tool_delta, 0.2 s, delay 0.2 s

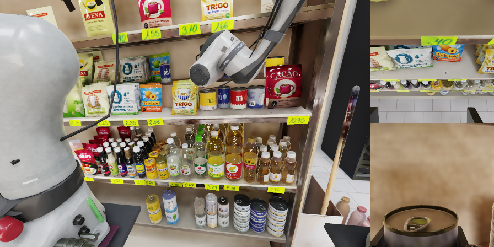R 180 68 853, 42 0 91, 91 -1 -42, 67. L -272 -145 579, 9 89 45, 98 -1 -19, 88. Camera 242, -4 38 92, 100 10 0

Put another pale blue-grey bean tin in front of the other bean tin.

R517558437502502501460 L500500500500500500501
